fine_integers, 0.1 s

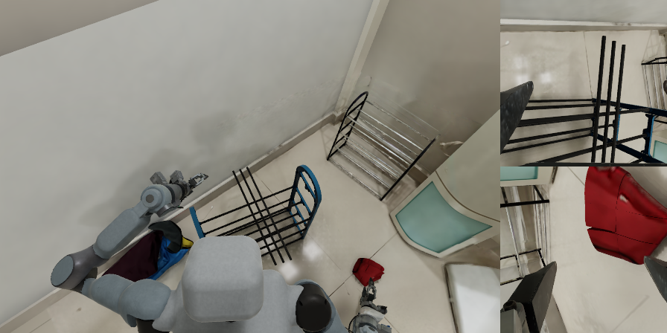R 143 -630 123, 80 -38 -47, -42 20 -88, 74. L 502 145 543, 59 -34 -73, 34 -72 61, 101. Camera -90 -47 1591, 54 -2 -84, -4 -100 0
14342,-63006,12307,-12309,19477,-11664,7370,50208,14533,54347,24082,7174,6708,10104

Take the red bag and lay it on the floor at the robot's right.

done
